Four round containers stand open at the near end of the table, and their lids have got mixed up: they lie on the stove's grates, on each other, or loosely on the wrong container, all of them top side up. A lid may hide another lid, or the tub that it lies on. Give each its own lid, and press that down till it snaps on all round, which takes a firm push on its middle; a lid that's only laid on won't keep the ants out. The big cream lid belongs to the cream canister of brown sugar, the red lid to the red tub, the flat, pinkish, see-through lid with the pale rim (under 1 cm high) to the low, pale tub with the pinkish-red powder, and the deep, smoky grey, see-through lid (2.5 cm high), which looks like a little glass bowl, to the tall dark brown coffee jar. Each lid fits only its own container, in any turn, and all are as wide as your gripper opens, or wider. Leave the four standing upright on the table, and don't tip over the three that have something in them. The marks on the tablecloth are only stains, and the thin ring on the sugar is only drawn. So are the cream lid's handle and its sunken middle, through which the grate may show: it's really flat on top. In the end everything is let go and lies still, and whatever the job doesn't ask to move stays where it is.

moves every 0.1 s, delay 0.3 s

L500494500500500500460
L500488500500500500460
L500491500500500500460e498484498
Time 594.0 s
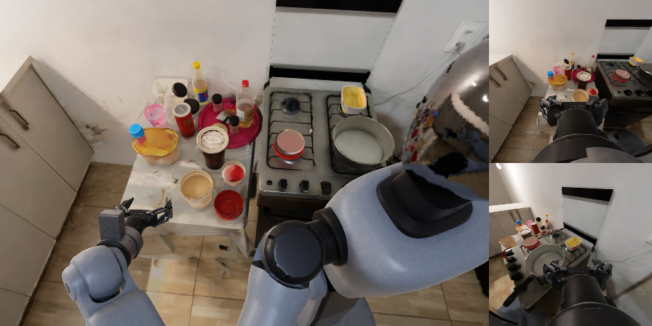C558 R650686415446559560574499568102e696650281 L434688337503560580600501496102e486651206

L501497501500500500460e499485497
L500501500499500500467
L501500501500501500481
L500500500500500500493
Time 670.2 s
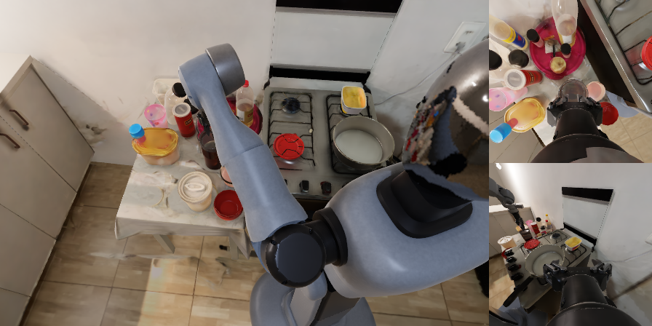C558 R650686415446559560574499568102e696650281 L465733422499600501581502442028e481598356

L504505495
L504505495
L504505495
L504505495
L504505495
L504505495
L504505495
L503506495
L503507494
L503508493
L503509493
L503508493
L503508493
L503508493
L503508493
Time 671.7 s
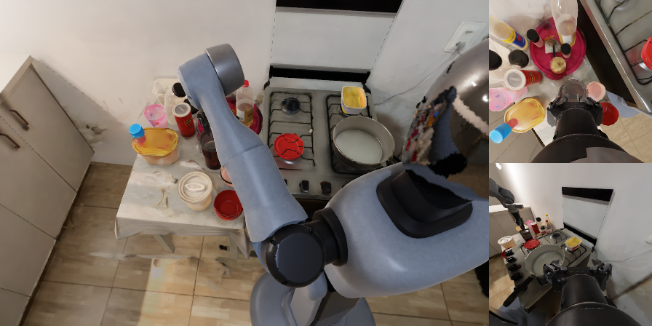C558 R650686415446559560574499568102e696650281 L465734422499600502581502442028e481598356

L503508493
L503508493
L503507493
L503507493
L502504496
L502504496
L502504496
L502504496
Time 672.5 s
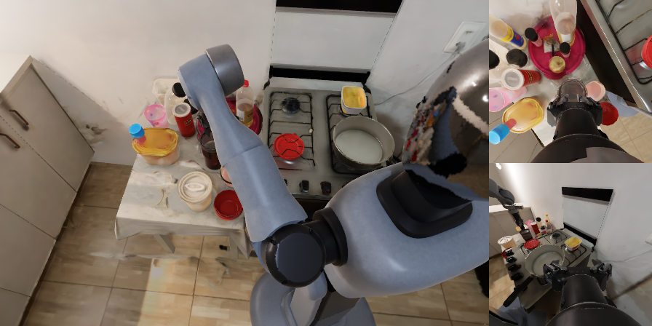C558 R650686415446559560574499568102e696650281 L465735421499600501581501441028e480597356

L502504496
L502504496
L502504496
L502503496
L502503496
L502504496
L508491492499498496500e496493494
L521467484497494490500e492478483
L523457486497494489500e492474480
L512471500500498495500e497485489
L503493501
hold
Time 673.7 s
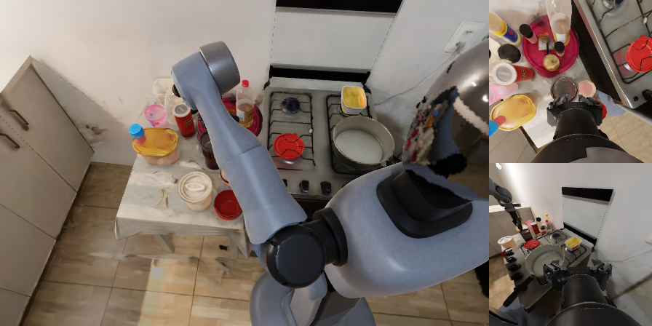C558 R650686415446559560574499568102e696650281 L471725416510599497584490447028e478594353

L500498502
L500498502
L500498503
L500498502
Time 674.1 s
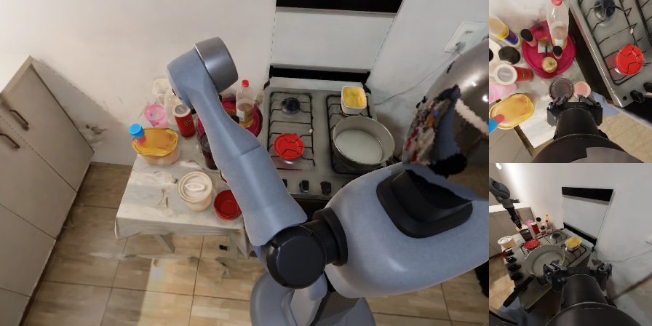C558 R650686415446559560574499568102e696650281 L472724416511599497584489447028e478591351

L500498502
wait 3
L509505496499498496500e496504500
L535518484495492484500e485517501
L564530471490484469500e473534501
L580529468487478459500e465548500
L580513476487474455500e462553494
